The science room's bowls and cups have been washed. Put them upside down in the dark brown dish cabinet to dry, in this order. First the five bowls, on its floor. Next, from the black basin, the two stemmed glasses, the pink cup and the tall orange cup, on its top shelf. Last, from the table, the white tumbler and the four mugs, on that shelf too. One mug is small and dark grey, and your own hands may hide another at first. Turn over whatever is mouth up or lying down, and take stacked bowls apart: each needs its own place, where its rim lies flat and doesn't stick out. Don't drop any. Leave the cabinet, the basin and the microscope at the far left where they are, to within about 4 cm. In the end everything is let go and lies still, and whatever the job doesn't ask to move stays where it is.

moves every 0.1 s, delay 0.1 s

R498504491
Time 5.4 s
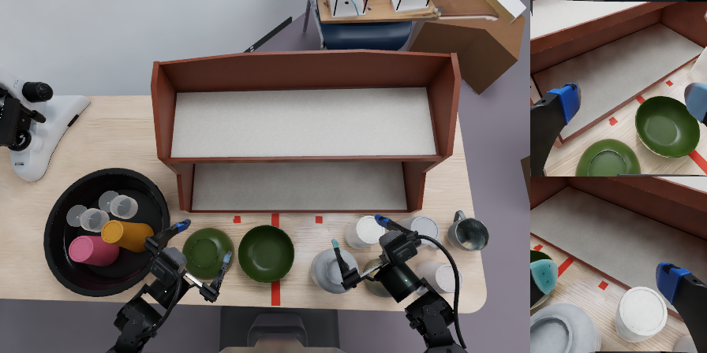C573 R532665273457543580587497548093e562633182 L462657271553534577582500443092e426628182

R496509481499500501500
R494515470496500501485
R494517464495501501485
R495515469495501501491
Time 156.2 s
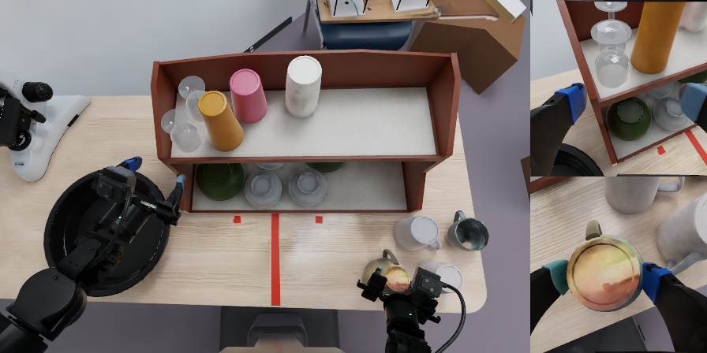C573 R558691249523583551591501458065e555627172 L441639301533540585593500464081e403598216

R501494501
R501497500
R501497501
R501497501
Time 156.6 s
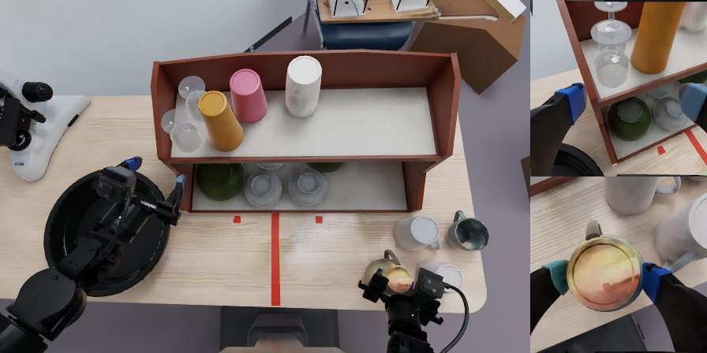C573 R558690249523583551591501458065e555626172 L441639301533540585593500464081e403598216

R501497502
R501498501
R501498501
hold
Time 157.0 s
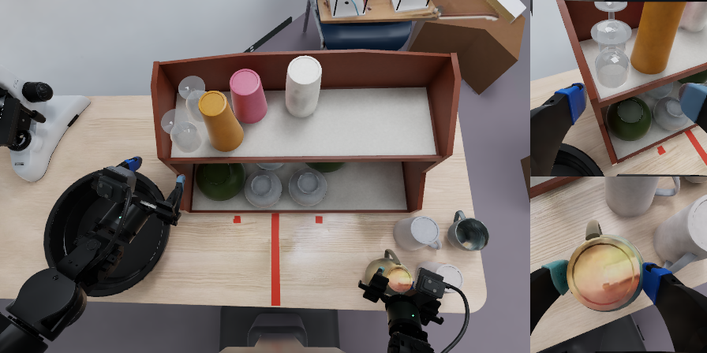C573 R558690249523582552591501458065e556626172 L441639301533540585593500464081e403598216

hold
hold
hold
R500493504500498501490
R499485508500495502490
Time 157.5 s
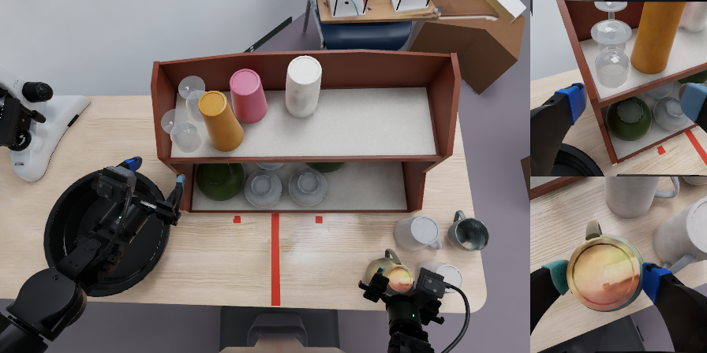C573 R559689249523583551591501459065e557625173 L441639301533540585593500464081e403598216

R496476520501489504490
R493472528501484506490
R492467536503482505490
R492466539503482504490
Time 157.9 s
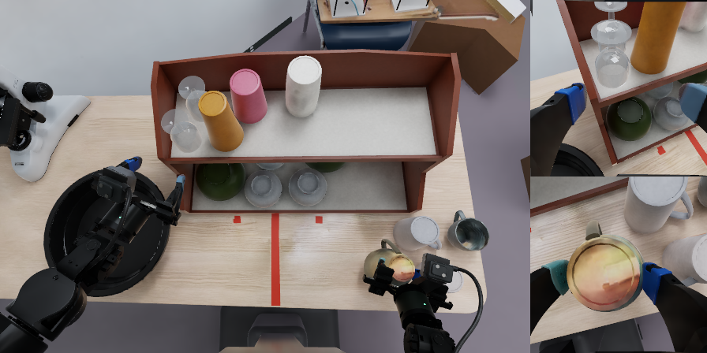C573 R557680257507584553596508475065e564624177 L441639301533540585593500464081e403598216

R491463541504483504490
R491461542505484503490
R489459540506485502490
R488458538506486501490
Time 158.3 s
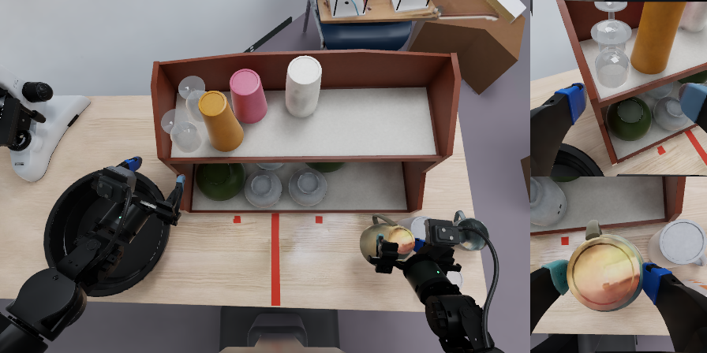C573 R553667271490583555599515495065e574624187 L441639301533540585593500464081e403598216

R488455536507487500490
R488454534508488499490
R488452533509489499490
R487452532508490499490
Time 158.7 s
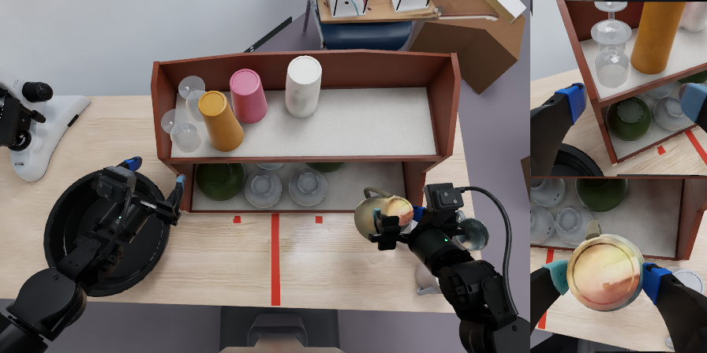C573 R547651282480579558598516513065e581622200 L441639301533540585593500464081e403598216

R490455534509491498490
R494456537512491497490e509489538
R500463539512492497490e503498535
R502469542511493499490
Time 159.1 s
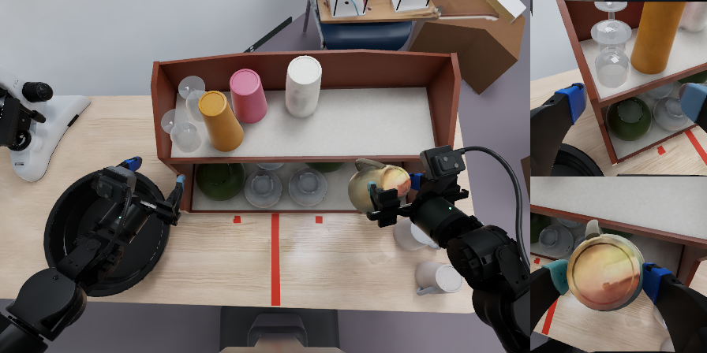C573 R543639293473574562596513526065e585619213 L441639301533540585593500464081e403598216

R503473538510494500490
R504478541507495499490e489518537
R501482543505495500490e483522543
R496485538505495502490
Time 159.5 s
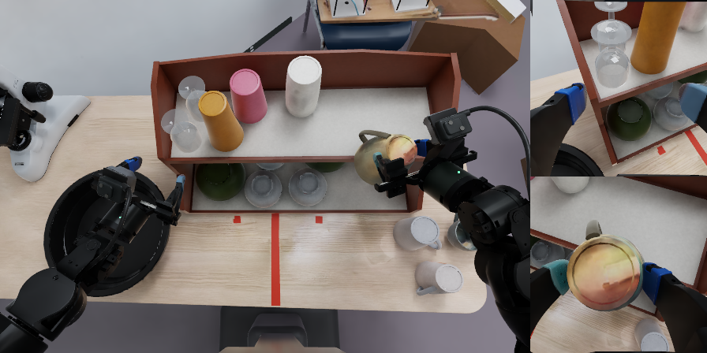C573 R547635307473573563594506533065e583622225 L441639301533540585593500464081e403598216

R493487538503495501490
R495493539500495499490
R494493536500495500490
R492494536499495499490
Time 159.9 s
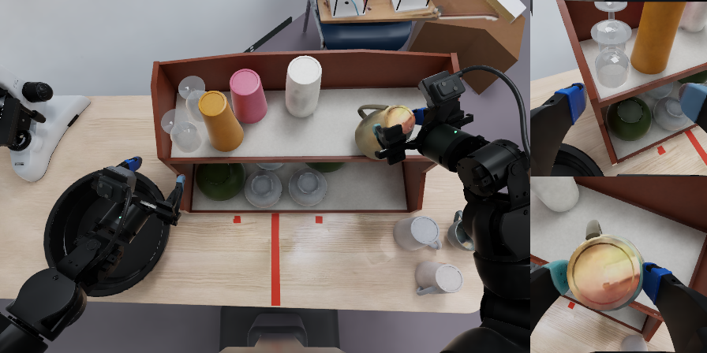C573 R547635320472574561592504539065e576624239 L441639301533540585593500464081e403598216

R492498538497494497490
R492499534497495498490
R490497529497495499490
R491498525497494498490
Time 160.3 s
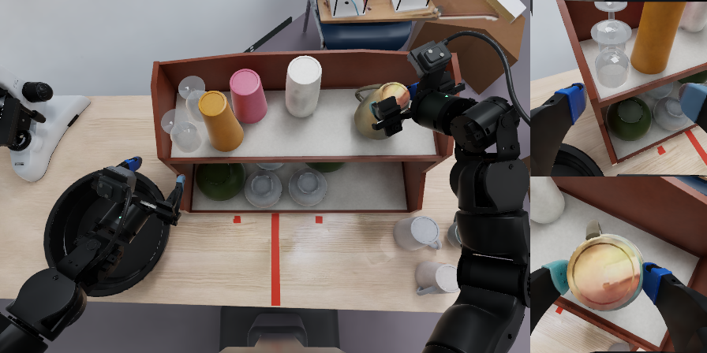C573 R547638331473580554590501544065e569622251 L441639301533540585593500464081e403598216

R491499521497495498490
R491495514499497500490
R490497508
R493502504
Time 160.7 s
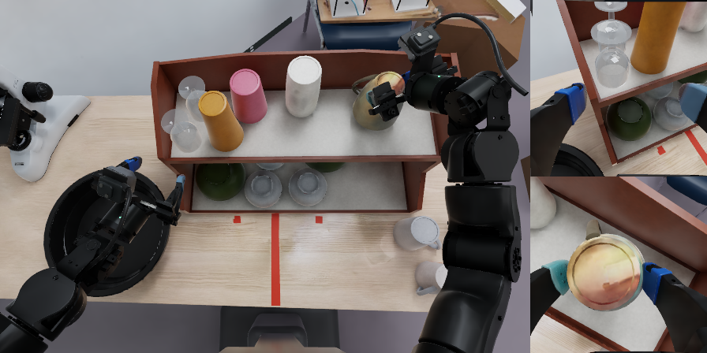C573 R546639337473582551589500547065e565618257 L441639301533540585593500464081e403598216

R495506502
R495508501
R494508500
R494507500
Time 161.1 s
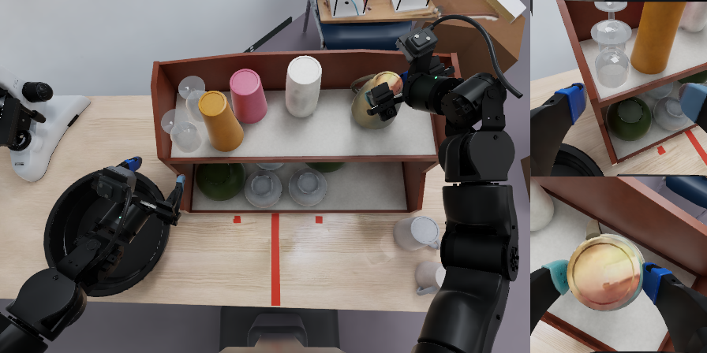C573 R547642337474582551589500546065e564619257 L441639301533540585593500464081e403598216

R494507500e502497500
R494505501e502496500
R498500501500499500529
R501499500499500500529
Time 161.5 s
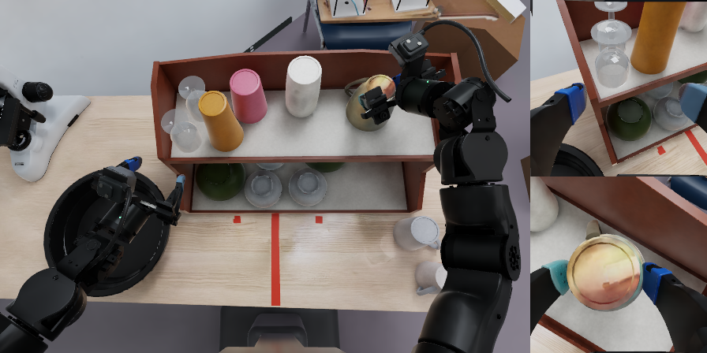C573 R544644337472581551587500548068e565619257 L441639301533540585593500464081e403598216

R501500500499500500524
R501501500499500500506
hold
hold
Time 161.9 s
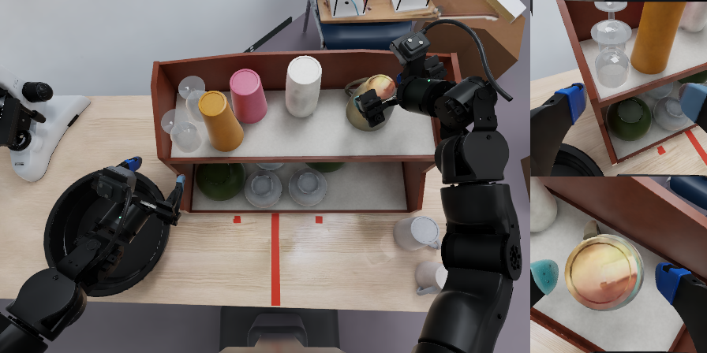C573 R545644337472581551588500548092e565618257 L441639301533540585593500464081e403598216

hold
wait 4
R500495498
R501490497
R502480496
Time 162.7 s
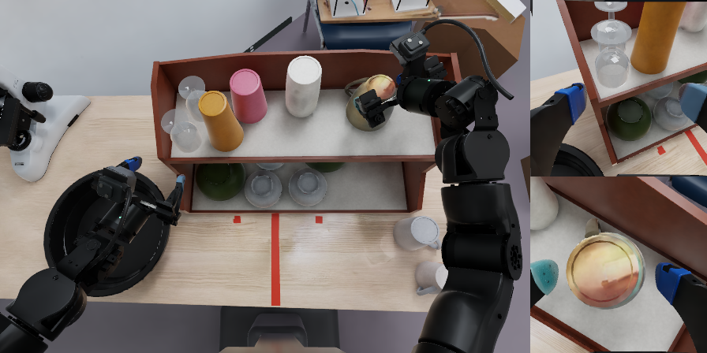C573 R544643336471582549587501549092e565618257 L441639301533540585593500464081e403598216

R506474495
R509473493502502500500
R511477490501503500500
R519489482499505499500
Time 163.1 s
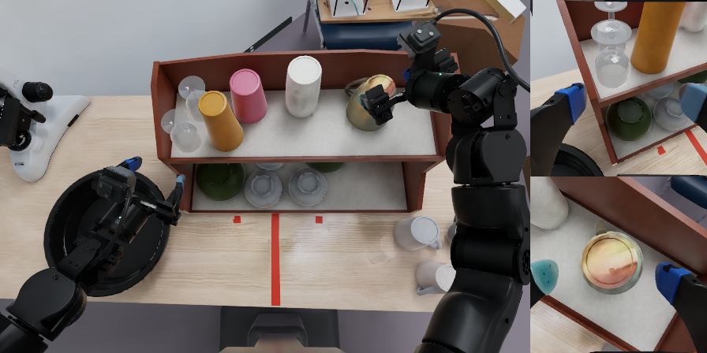C573 R546634333472582549588501548092e568616255 L441639301533540585593500464081e403598216

R527497476499507498500
R523504480498506498500
R525510480497506498500
R527511478497506498500
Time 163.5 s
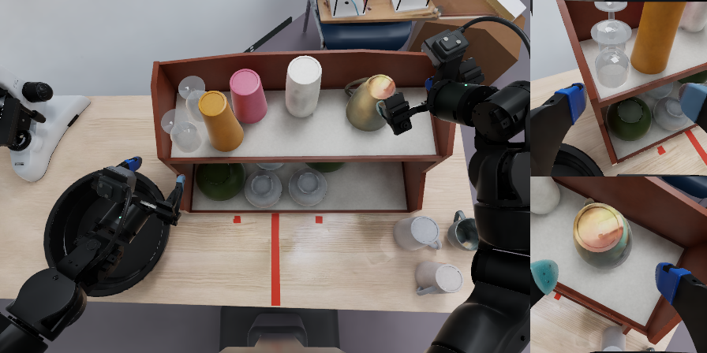C573 R553633326476583550590500543092e574617248 L441639301533540585593500464081e403598216

R529512478497507497500
R530514478497507497500
R530516478496506498500
R529516479496506498500
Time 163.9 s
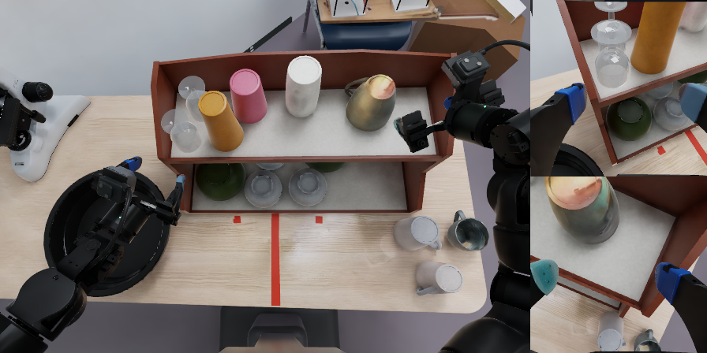C573 R563637318482586549593499536092e580617240 L441639301533540585593500464081e403598216

R529517480496507498500
R528519479496506498500
R527519481496506498500
R526522481496506498500
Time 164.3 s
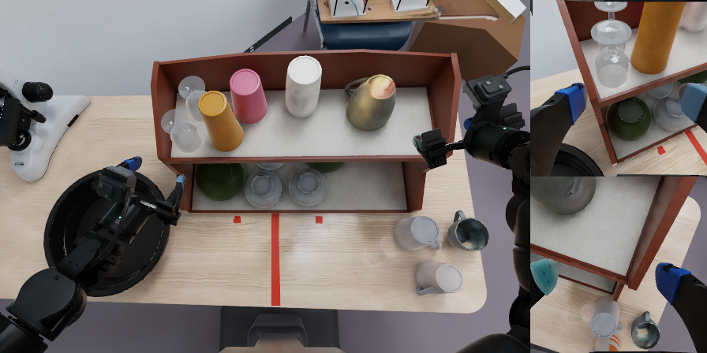C573 R573644311487588546596499528092e583616232 L441639301533540585593500464081e403598216

R526524481496506499500
R524524482495505499500
R524525482495506499500
R524527483496506499500
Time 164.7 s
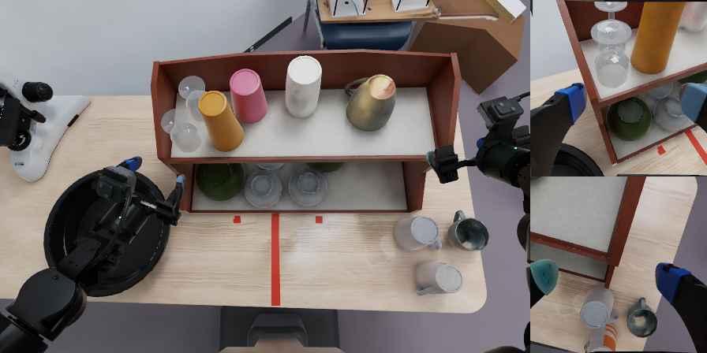C573 R581652306490590544597500522092e585615227 L441639301533540585593500464081e403598216

R522526483495505499500e501503490
R522528483495506499500e500505491
R521531484496507500500
R518530483496506500500
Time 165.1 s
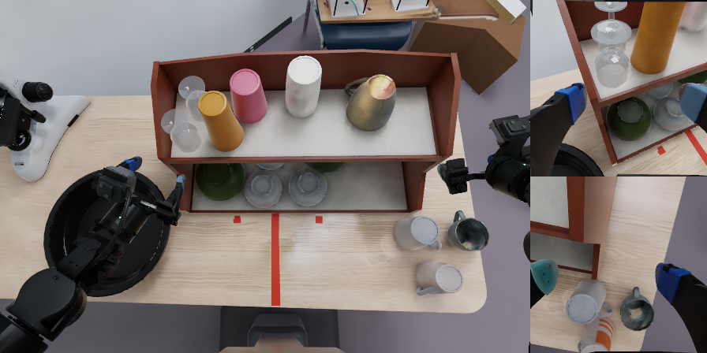C573 R589661301494591541599500514092e586616223 L441639301533540585593500464081e403598216

R518529483497506499500
R519530482497506499500
R520528481497506499500
R518528479497507499500
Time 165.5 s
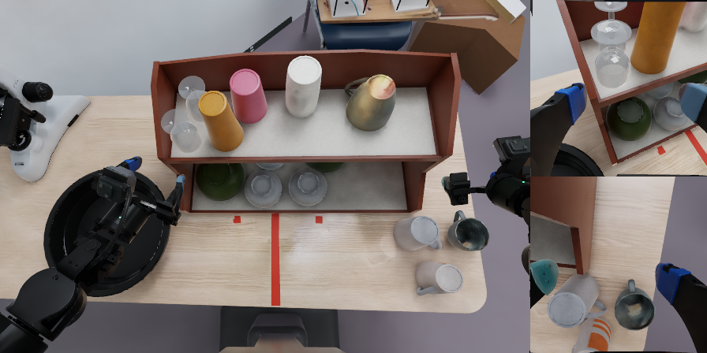C573 R596671296497592540600500506092e586617221 L441639301533540585593500464081e403598216

R518529477498508500500
R518528477497507499500
R518526474498508499500
R516525473500509499500
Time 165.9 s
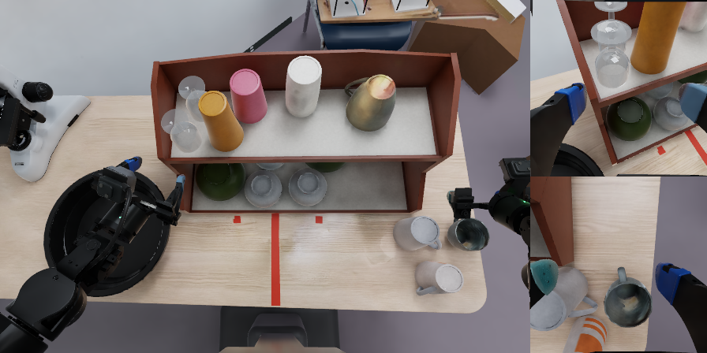C573 R602680290501591541600501497092e586617218 L441639301533540585593500464081e403598216

R515524471498508499500e499504487
R513519471498508499500e500502485
R508515473500508500500
R503516473499506500500
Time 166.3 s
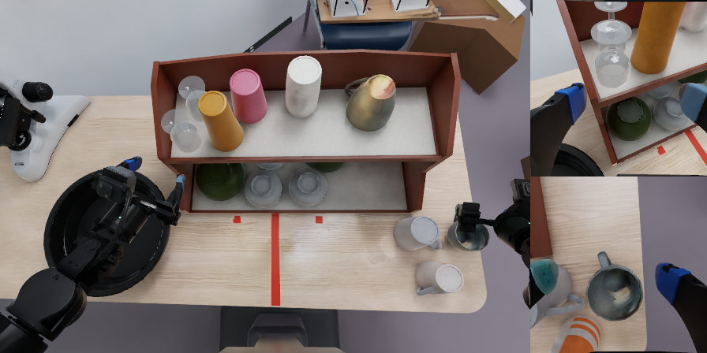C573 R607687281506591541599501485092e586617214 L441639301533540585593500464081e403598216

R505511478499505499500
R506506483499504499500
R503504489
R502502491499502499500e498504491
